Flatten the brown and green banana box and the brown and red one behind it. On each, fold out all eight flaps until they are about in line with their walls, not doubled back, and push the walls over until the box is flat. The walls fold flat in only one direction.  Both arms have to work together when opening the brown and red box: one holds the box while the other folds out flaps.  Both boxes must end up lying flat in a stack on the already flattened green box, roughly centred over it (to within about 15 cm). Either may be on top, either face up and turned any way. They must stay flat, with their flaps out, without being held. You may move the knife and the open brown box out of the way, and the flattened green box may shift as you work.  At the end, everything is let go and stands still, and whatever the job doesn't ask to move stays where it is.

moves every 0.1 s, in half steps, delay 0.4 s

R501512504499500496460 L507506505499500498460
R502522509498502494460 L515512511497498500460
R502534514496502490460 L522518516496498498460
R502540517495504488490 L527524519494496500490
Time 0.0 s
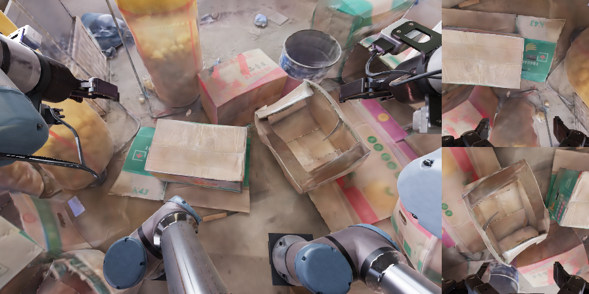C565 R579588321502588548400502501087 L424591324503589545400502503088

R500544518494504487460 L528526520494496500460
R502546520494504487460 L531528521494496500460
R502546520494502487460 L531528521494496500460
R503546519494502487460 L531526521494498500460
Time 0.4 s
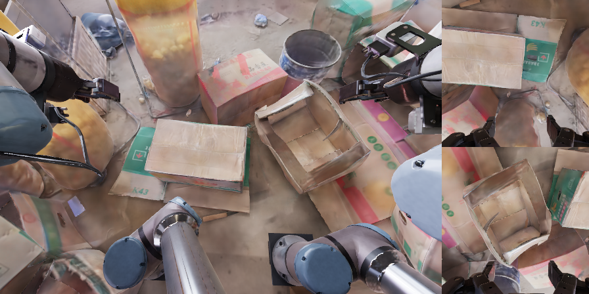C565 R580590322505588547400505501062 L425593326503590544400502502058

R503546519495502486461 L531526521494498500466
R503546519495504486474 L531526523494498500480
R502546520495504486488 L531528523494496500492
R502548520495504486492 L531528523494496500493
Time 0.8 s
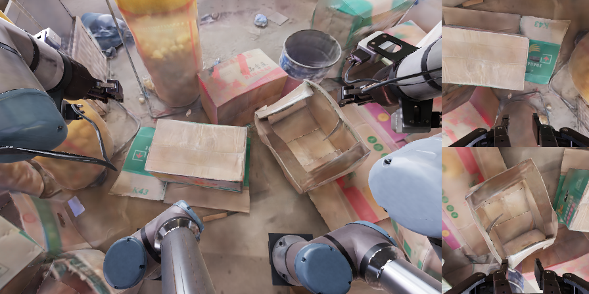C565 R580596324510589545401510502026 L429596328502591542400502501020

R500548518492504485500 L533528522494496500500
R500548518492502485500 L533528522494496500500
R500548518492502485500 L531528521494496500500
R502546517494502487500 L531526521494496500500
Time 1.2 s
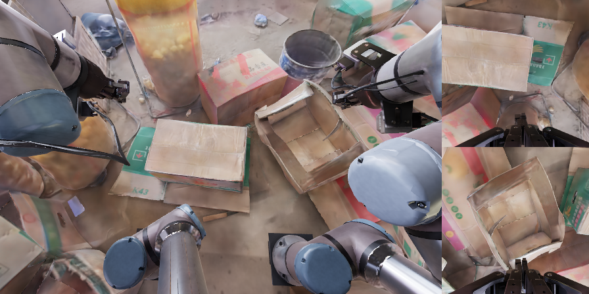C565 R580601326516589543401516504001 L433599331502592540400502499000

R503546519495504486500 L531526521494496500500
R503546519495504486500 L531526521494496500500
R503546519495504486500 L531528521494498500500
R503546519495504486500 L531528521494498500500
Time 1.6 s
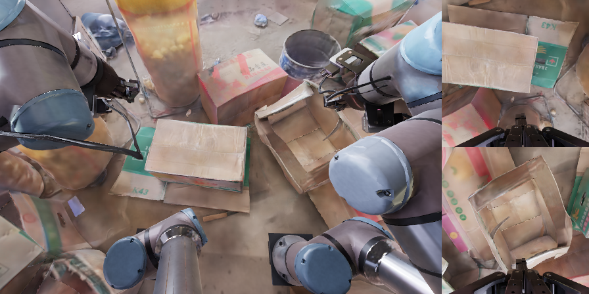C565 R580607329522589540403522504001 L436602333501592538400502498000

R502546520494502487500 L531528521494498500500
R502546520494502487500 L533528522494496500500
R502546520494502487500 L533528522494496500500
R502546517494504487500 L530526522494496500500
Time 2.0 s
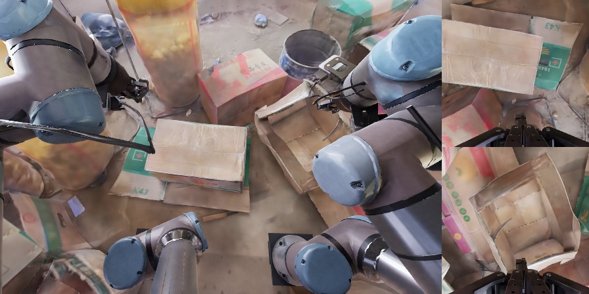C565 R581612331528588538404528505001 L440605336501593536400503496000

R502546517495504486500 L530526522494496500500
R502546517495504486500 L530524522494496500500
R503546519495504486500 L531524523494496500500
R502546520495502486500 L531524523494496500500
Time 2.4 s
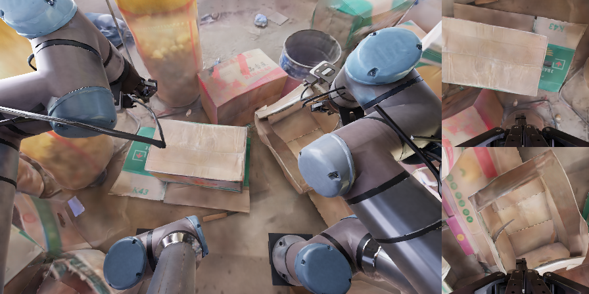C565 R581617333533588535406533506001 L444608338501594534400503495000

R502546520494502487500 L533524522494498500500
R502548520492502485500 L533524522494498500500
R502548520492504485500 L533524522494498500500
R502546517494504487500 L530524522494496500500
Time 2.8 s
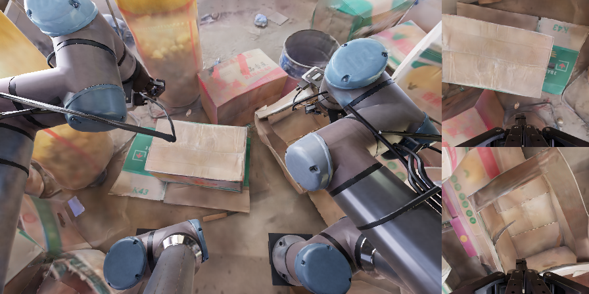C565 R581623335539586533408539506001 L448612341501595531400503493000

R502546517495504486500 L531524523494496500500
R502546517495504486500 L531524523494496500500
R503546519495502486500 L531524523494496500500
R502546520495502486500 L531526523494496500500
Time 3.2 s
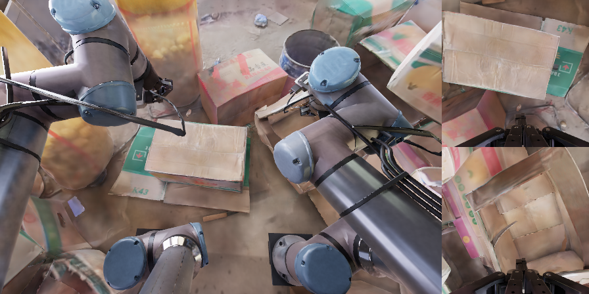C565 R582628337544585530411544506001 L451615343501596529400503492000

R502546520494502487500 L531526523494496500500
R502546520494504487500 L531526523494496500500
R502546520492504485500 L533524522494498500500
R502546517494504487500 L531524521
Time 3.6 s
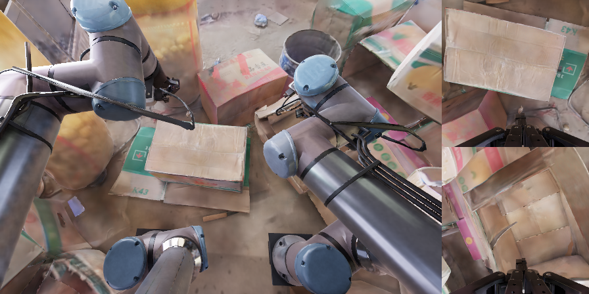C565 R582634339550582527413550507001 L455618346500596527401503490000

R502546517495504486500 L531524521494498500500
R500544518495502486500 L531524523
R502546520495502486500 L531524523494496500500
R503546519495502486500 L531524523494496500500
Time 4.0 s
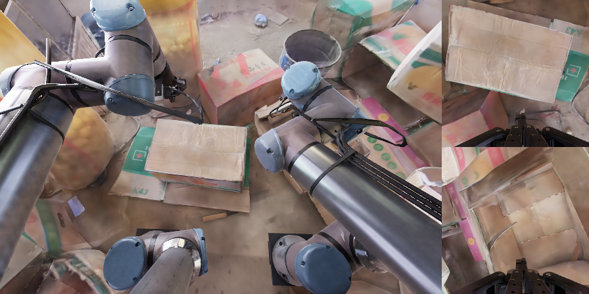C565 R582639342555580524417555506001 L459621348500597524401503489000

R503546519494502487500 L531524523494496500500
R503546519494504487500 L531526523494496500500
R500546518492504485500 L533526522494496500500
R500544518494504487500 L533524522494496500500
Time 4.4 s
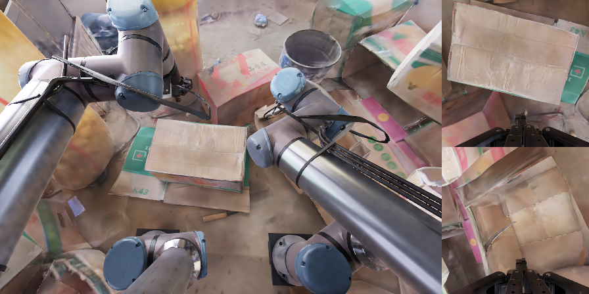C565 R583645344559577522420560506001 L463624351500598522401503488000

R500544521495504486500 L533524522494496500500
R502544520495502486500 L531524523
R502544520495502486500 L531524523494496500500
R500544521495502486500 L531526523
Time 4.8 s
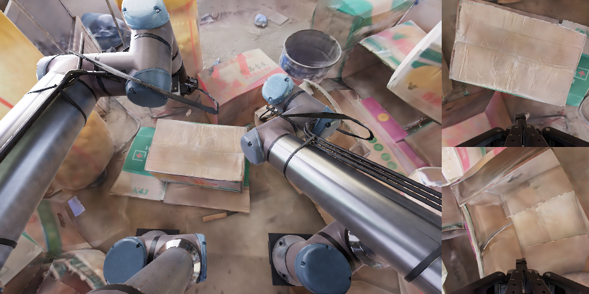C565 R583650346564574519424564506001 L466627353500598520401503486000

R500544521495502486500 L531526523494496500500
R500544521495504486500 L533526522494496500500
R500544521494504487500 L533526522494496500500
R502544520494504487500 L533524522
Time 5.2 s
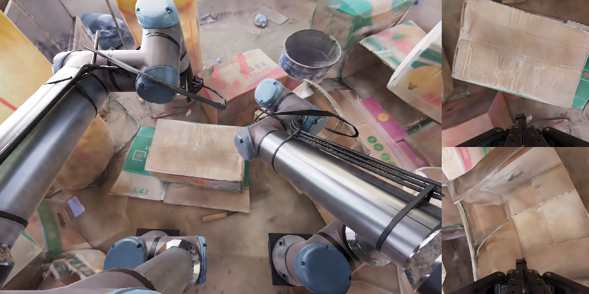C565 R583656348569571516428569505001 L470630356500598517401503485000

R500532516496502490500 L531526523494498500500
R499522511496502493500 L531526523494498500500
R500512506 L532526525494496500500
R498506504 L534526524494496500500
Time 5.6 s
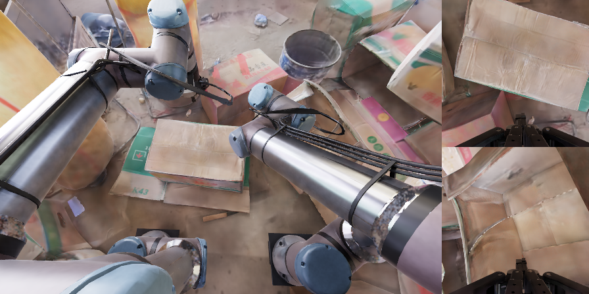C565 R583661350573567514432573504001 L474633358500599515401503483001

L534528524494496500500
L534528524494496500500
L534528524494496500500
L528524520494496500500
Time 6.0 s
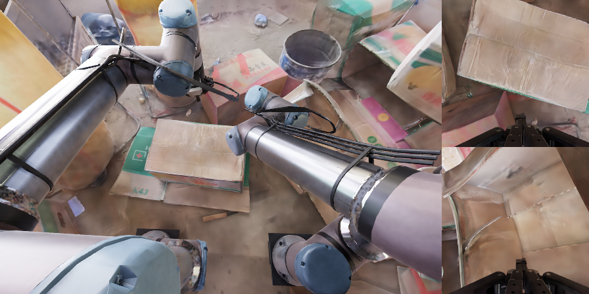C565 R584664351575565512434575504001 L478636361500599513402502482000

L530524519494498500500
L531524521494498500500
L533526522494498500500
L534526524494496500500
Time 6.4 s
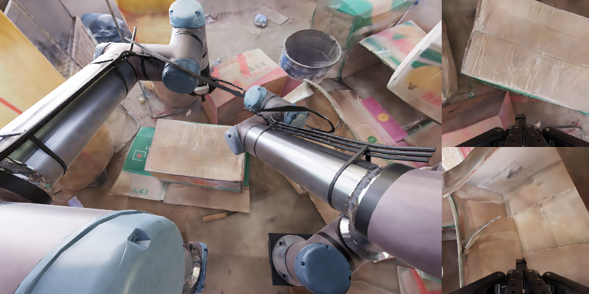C565 R583664352575565512434575504001 L481639364500599510402502480001

L534528524494496500500
L535528522494496500500
L535528522494496500500
L530524519494496500500
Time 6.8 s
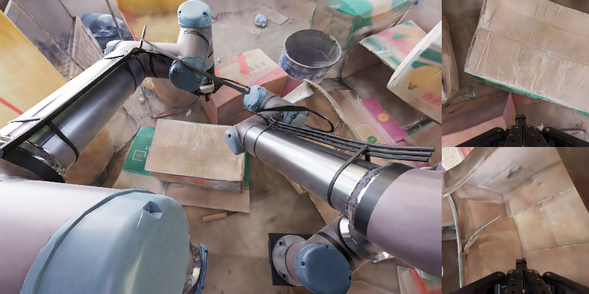C565 R583664352575565512434575504001 L485642366500600508402502479000

L530524519494496500500
L531524521494496500500
L533526522494498500500
L534526524493498498500
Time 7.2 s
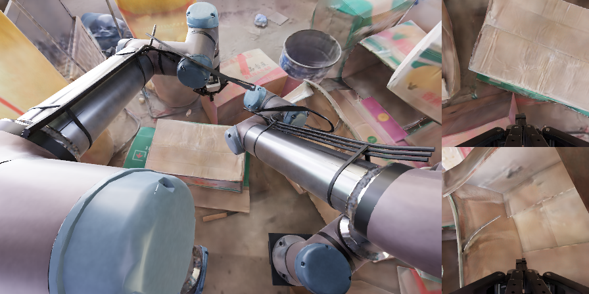C565 R583664352575565512434575504001 L489646369500600506403502478001

L534528524493498498500
L535528522493496498500
L534528521494496500500
L530524519494496500500
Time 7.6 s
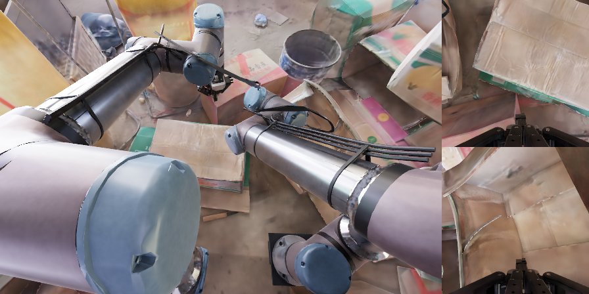C565 R583664352575565512434575504001 L492648371500600504403501476000

L529522517
L526520517
L524520516496498498500
L523518514
